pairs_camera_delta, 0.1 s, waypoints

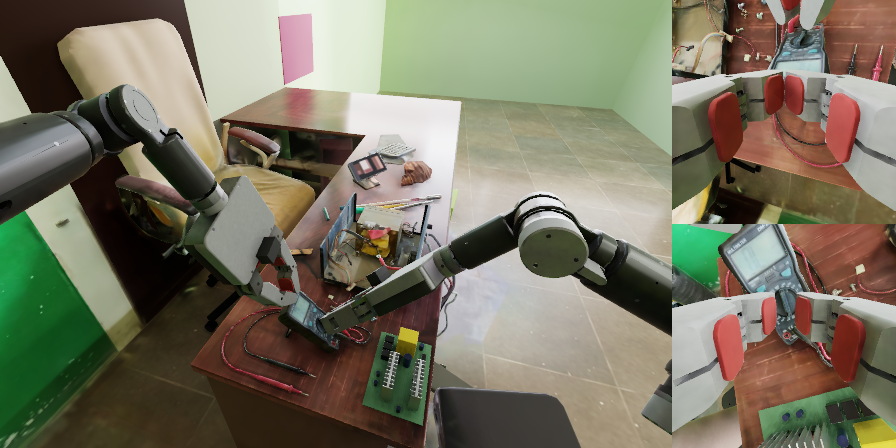R -7 197 652, -66 50 56, 57 -15 81, 26. L -92 145 649, 33 65 68, -24 76 -61, 11. Base. Camera 617, 0 -82 -58

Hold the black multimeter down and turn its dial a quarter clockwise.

R: position x=-3 y=+0 z=+1 rotation rx=+0.1 ry=+0.0 rz=+0.0 grip=+2 | L: position x=+0 y=+0 z=+0 rotation rx=+0.2 ry=-0.2 rz=-0.3 grip=-1 | base forward=+0 left=+0 turn_left=+0.0
